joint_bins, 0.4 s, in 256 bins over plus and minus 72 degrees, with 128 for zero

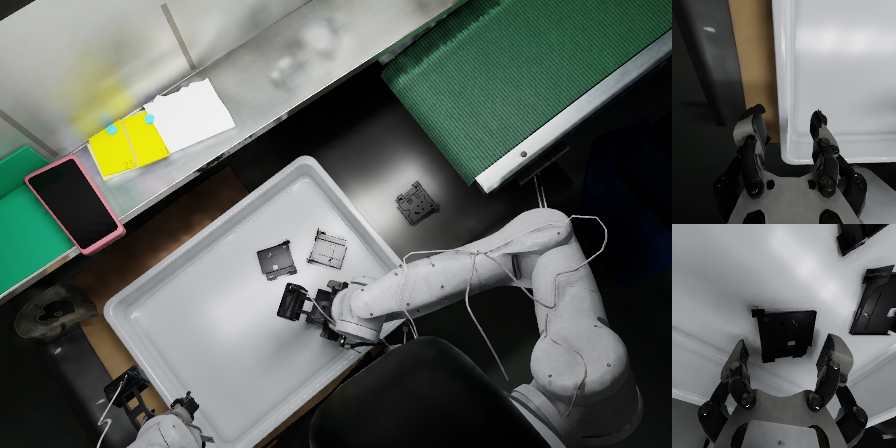R joints -42 -55 7 -109 -41 37 67, 300 -55 29, 20 16 -97, 62 -79 0, 101. L joints 87 -37 -71 -125 43 41 -77, 315 296 115, 26 1 -97, 6 -100 0, 58. Camera 204 3 1305, 19 -13 -97, -58 -81 0

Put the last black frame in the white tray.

127 137 141 104 115 163 149 218 128 128 128 128 128 128 128 126
